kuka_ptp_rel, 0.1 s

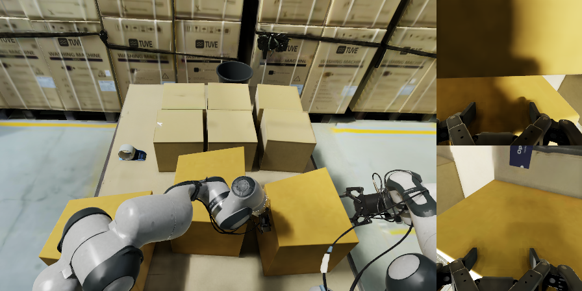R joints 59 -24 -102 -120 19 111 27, 437 -586 270, 30 60 -74, -91 -5 -41, 89. L joints -25 16 -31 -112 11 154 -152, 412 -271 276, 23 -40 -88, 97 4 24, 89. Camera -127 3 1235, 69 -7 -72, -5 -100 5

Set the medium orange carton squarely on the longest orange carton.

R: PTP_REL {A1 -0.01, A2 0.04, A3 0.12, A4 0.12, A5 0.00, A6 -0.07, A7 -0.04}
R: GRIP(88.6)
L: PTP_REL {A1 -1.94, A2 -0.29, A3 1.69, A4 0.25, A5 -1.41, A6 0.56, A7 0.80}
L: GRIP(89.1)
